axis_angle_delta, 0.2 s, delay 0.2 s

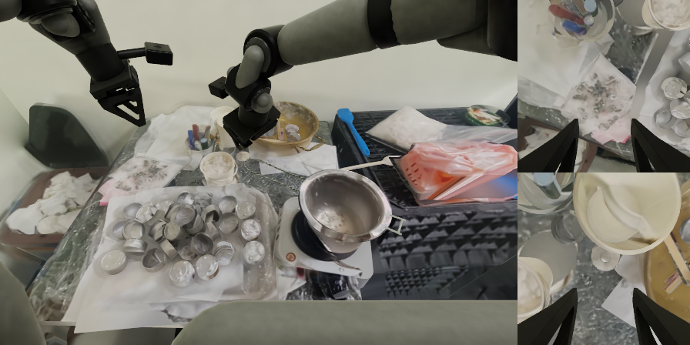R 520 86 88, 33 16 -93, 70 -70 13, 46. L 495 295 172, 9 -18 -98, -92 -39 -1, 43. Base. Camera 64 61 450, 70 0 -72, 0 -100 0

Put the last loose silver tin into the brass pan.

right position: 0.9 0.6 -0.8; rotation: 0.44 -0.83 -0.33 1.0; gripper: 4.7
left position: 0.0 0.0 0.0; rotation: -0.26 -0.96 0.12 0.1; gripper: 4.3
base: 0.0 0.0 0.0
